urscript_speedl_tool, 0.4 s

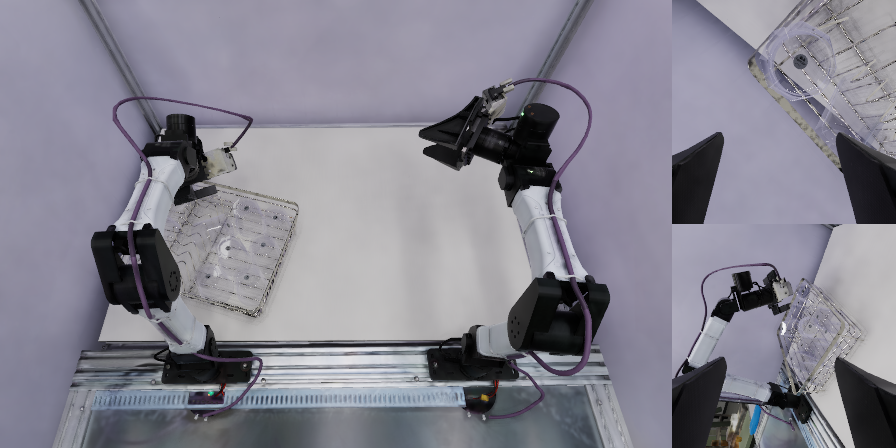R 181 590 542, -84 7 54, 28 91 32, 90. L -404 768 585, -31 83 47, 31 55 -77, 89. Camera 960, -1 86 51, 100 1 0

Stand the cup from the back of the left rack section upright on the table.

speedl(in_tool([0.000, 0.000, 0.000, 0.00, 0.00, 0.00]), a=5) # right
rq_move(0) # right
speedl(in_tool([0.002, 0.011, 0.025, -0.06, -0.02, 0.01]), a=5) # left
rq_move(0) # left
